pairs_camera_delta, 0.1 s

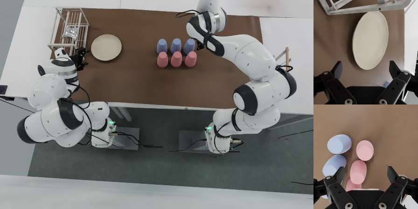R 241 -372 1106, 2 31 95, 30 90 -31, 87. L -456 -315 1190, 38 -43 82, 32 -77 -55, 87. Camera 1168, 0 -30 -95

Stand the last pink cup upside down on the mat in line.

done
